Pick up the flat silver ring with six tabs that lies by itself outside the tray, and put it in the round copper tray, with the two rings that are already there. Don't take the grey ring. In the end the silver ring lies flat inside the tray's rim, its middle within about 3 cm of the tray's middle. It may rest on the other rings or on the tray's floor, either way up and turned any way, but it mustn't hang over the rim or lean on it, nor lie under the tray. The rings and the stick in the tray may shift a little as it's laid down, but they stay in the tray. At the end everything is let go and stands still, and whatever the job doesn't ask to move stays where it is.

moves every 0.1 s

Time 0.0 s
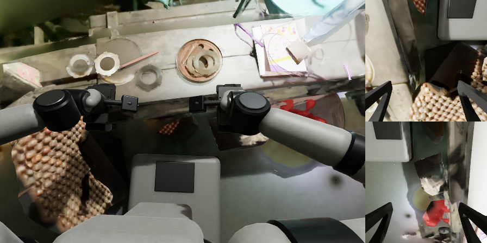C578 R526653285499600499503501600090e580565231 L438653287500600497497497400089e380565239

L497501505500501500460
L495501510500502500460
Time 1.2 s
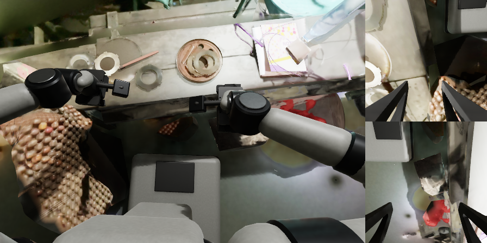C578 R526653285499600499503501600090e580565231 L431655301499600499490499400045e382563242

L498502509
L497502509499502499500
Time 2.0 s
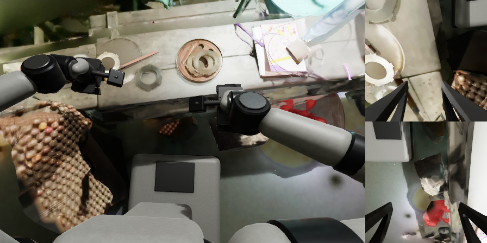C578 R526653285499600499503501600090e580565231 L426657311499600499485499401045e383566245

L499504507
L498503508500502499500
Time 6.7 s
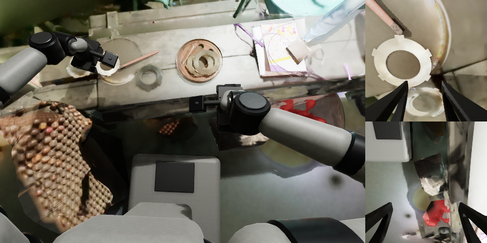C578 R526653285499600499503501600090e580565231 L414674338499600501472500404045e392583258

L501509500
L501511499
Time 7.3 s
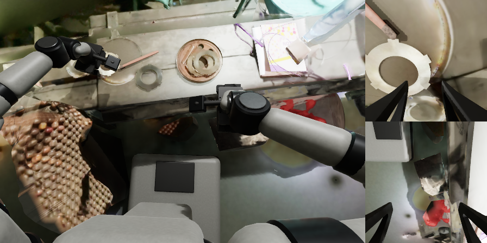C578 R526653285499600499503501600090e580565231 L415679337499600500472500404045e393586259

L501506501
L501505501
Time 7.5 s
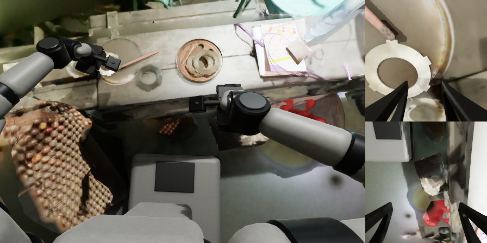C578 R526653285499600499503501600090e580565231 L415680337499600500472500404045e394587259

L502505502
L501505502
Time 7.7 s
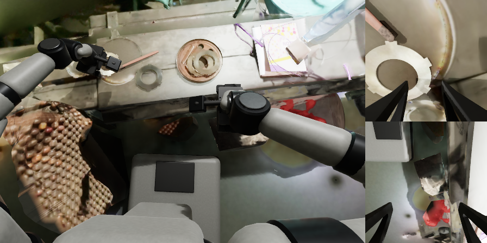C578 R526653285499600499503501600090e580565231 L415681337499600500472500404045e394587259

L501505501
L501505501
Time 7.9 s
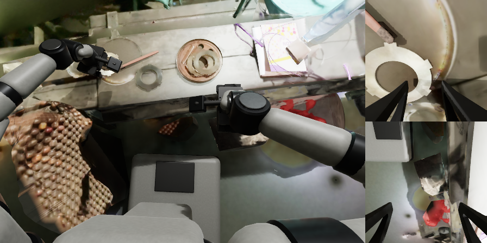C578 R526653285499600499503501600090e580565231 L415682337499600500472500404045e394588260

L501505501
L501505501
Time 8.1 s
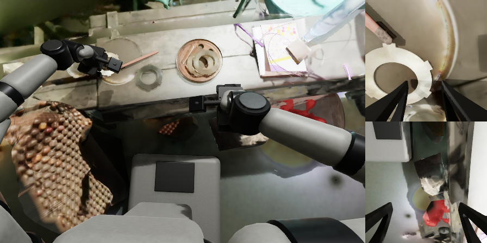C578 R526653285499600499503501600090e580565231 L415683337499600500472500404045e395589260

L501504501
L500503501
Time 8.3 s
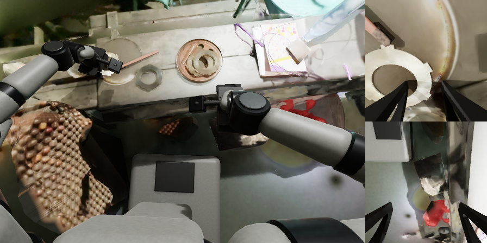C578 R526653285499600499503501600090e580565231 L415684337499600500472500404045e395589260

L500502502
L500502502
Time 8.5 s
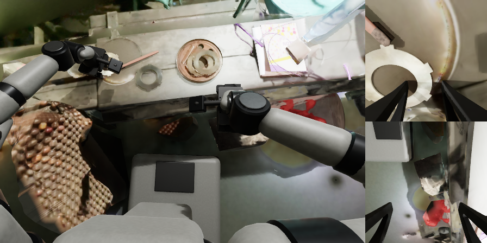C578 R526653285499600499503501600090e580565231 L415684337499600500472500404045e395589260

L501502501
L501503501
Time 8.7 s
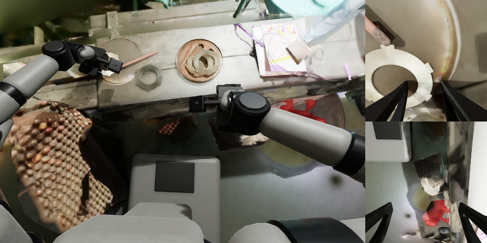C578 R526653285499600499503501600090e580565231 L415684337499600500472500404045e395590260

L501503500
L501503500
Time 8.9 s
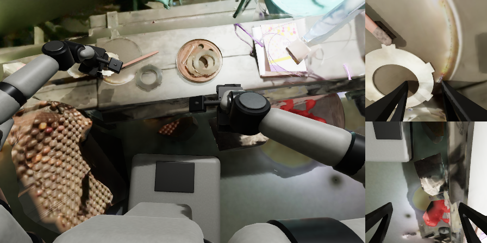C578 R526653285499600499503501600090e580565231 L415684338499600500472500404045e395590260

L501503499
L501503499
L501503499
L501503499
L501503499
L501502500
L501503499500501500460
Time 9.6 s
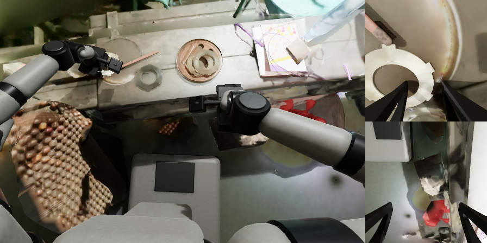C578 R526653285499600499503501600090e580565231 L415684338499600500472500404039e395590260

L501503499500501500460
L501503499500501500468
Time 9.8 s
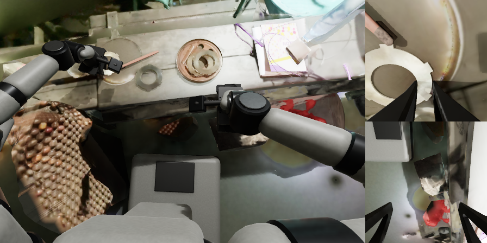C578 R526653285499600499503501600090e580565231 L415684338499600501471501404020e396590260

L501502499500500500480
L501502498500500500480
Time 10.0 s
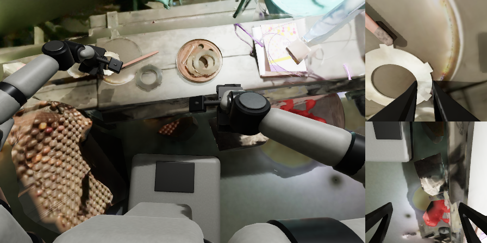C578 R526653285499600499503501600090e580565231 L415684338499600501471501404020e395590260

L501502498500500500480
L501495498
L499488498
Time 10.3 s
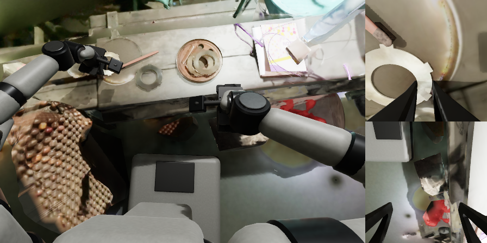C578 R526653285499600499503501600090e580565231 L415684337500600500471500404020e395589260

L499478499
L497470501
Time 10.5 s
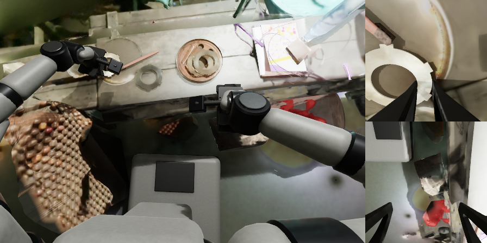C578 R526653285499600499503501600090e580565231 L416681336500600500470500404020e394588259

L496475504
L497487503
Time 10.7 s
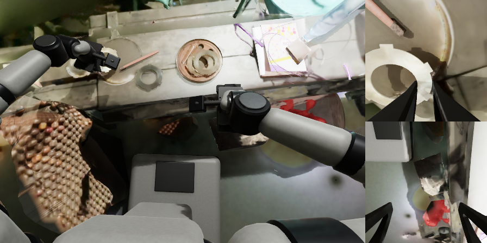C578 R526653285499600499503501600090e580565231 L415676338500600502470501404020e393585259

L498497499
L499499498
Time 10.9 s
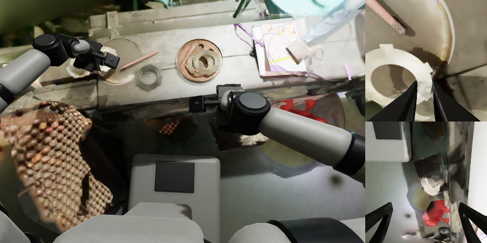C578 R526653285499600499503501600090e580565231 L415676338499600502471501404020e393585259

L499499498
L499498498
L500498499
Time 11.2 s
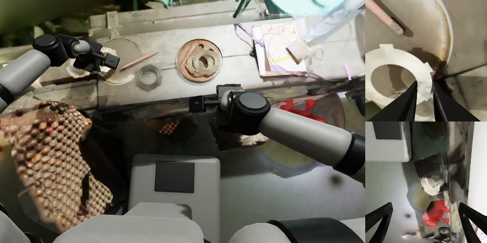C578 R526653285499600499503501600090e580565231 L415676337499600501471501404020e393585259

hold
hold
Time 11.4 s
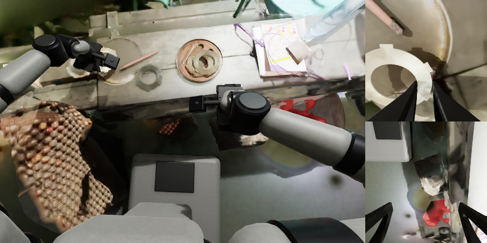C578 R526653285499600499503501600090e580565231 L415676337499600501471500404020e393585259

hold
L506499500
L512498500
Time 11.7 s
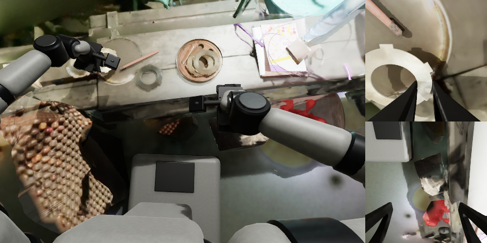C578 R526653285499600499503501600090e580565231 L416677337499600500472500404020e393585259

L516498501
L517496503
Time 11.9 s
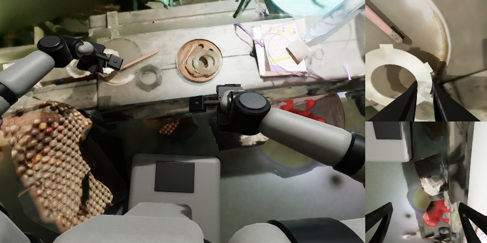C578 R526653285499600499503501600090e580565231 L418677336499600500472499404020e393585259

L514496504
L514496503
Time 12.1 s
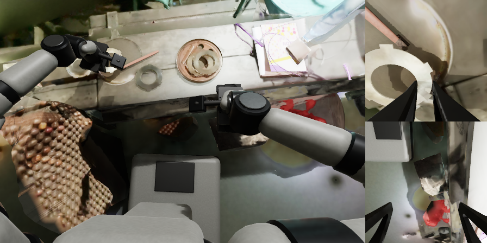C578 R526653285499600499503501600090e580565231 L421676337499600500472500404020e394585260

L515497502
L518496503
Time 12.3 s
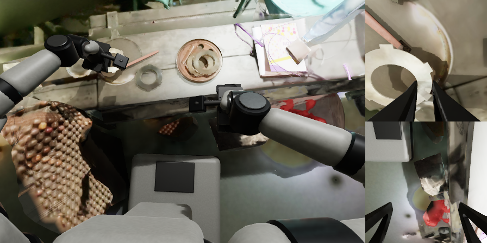C578 R526653285499600499503501600090e580565231 L423676337499600500472500404020e394585260

L519496503
L518496503
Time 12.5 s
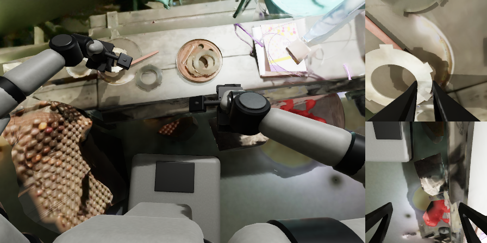C578 R526653285499600499503501600090e580565231 L426676337499600500472500404020e395585261

L517497503
L518497503
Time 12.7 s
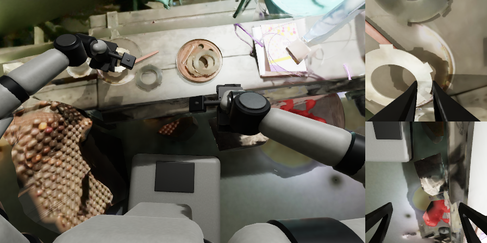C578 R526653285499600499503501600090e580565231 L429675337499600500472500404020e396586261

L514497503
L514497503
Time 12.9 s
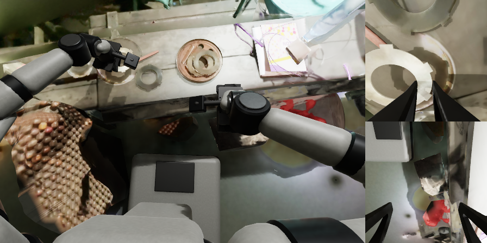C578 R526653285499600499503501600090e580565231 L432675337500600500472500404020e397586262

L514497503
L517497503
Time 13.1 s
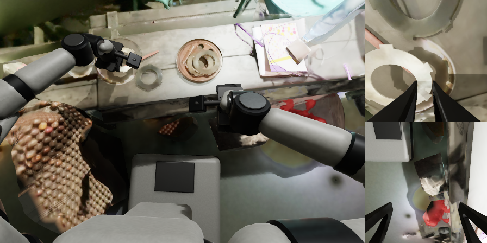C578 R526653285499600499503501600090e580565231 L434675337500600499472499404020e398586263

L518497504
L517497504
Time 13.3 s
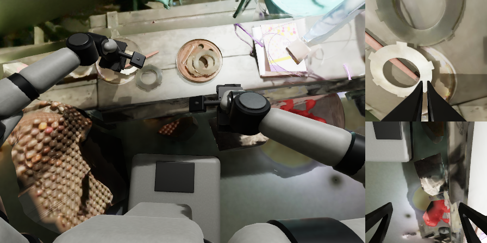C578 R526653285499600499503501600090e580565231 L438675337500600500472500404003e399587264

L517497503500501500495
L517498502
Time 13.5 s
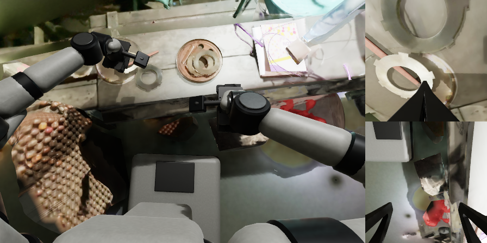C578 R526653285499600499503501600090e580565231 L441675337500600499472499404000e401587264

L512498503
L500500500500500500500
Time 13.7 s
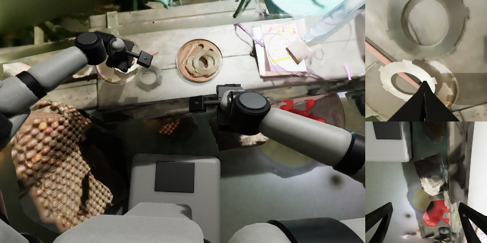C578 R526653285499600499503501600090e580565231 L443674337501600499471499404000e401588265

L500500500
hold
